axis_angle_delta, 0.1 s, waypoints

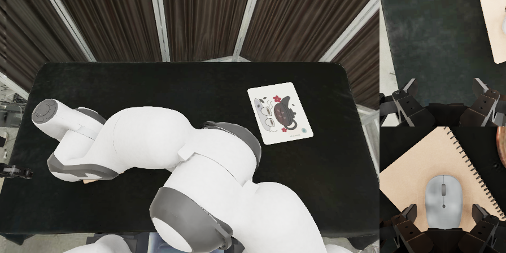R 362 353 41, 0 0 -100, -29 -96 0, 85. L 237 543 149, 0 0 -100, 1 -100 0, 84. Camera 147 -12 854, 37 2 -93, 5 -100 0

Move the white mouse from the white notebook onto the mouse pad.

right position: 0.0 0.1 -0.8; rotation: 0.04 -0.39 -0.92 0.3
left position: 0.0 0.1 0.0; rotation: 0.07 0.52 -0.85 0.6; gripper: 8.5
